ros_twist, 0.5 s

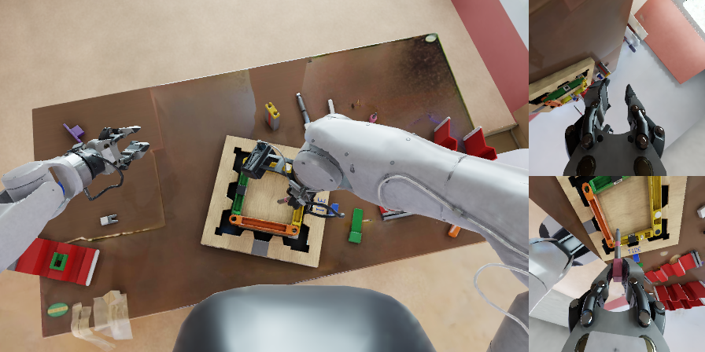R 383 -47 208, -5 12 -99, 88 -47 -10, 15. L 515 318 179, 68 -54 -50, 70 28 65, 26. Camera 190 16 1005, 28 1 -96, 4 -100 0

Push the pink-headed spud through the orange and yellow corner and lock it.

right_twist: {linear: {x: -0.048, y: -0.007, z: -0.002}, angular: {x: -0.33, y: 0.02, z: 0.31}}
right_gripper: {position: 0.000}
left_twist: {linear: {x: 0.039, y: 0.133, z: -0.009}, angular: {x: 0.01, y: 0.00, z: 0.00}}
left_gripper: {position: 0.026}
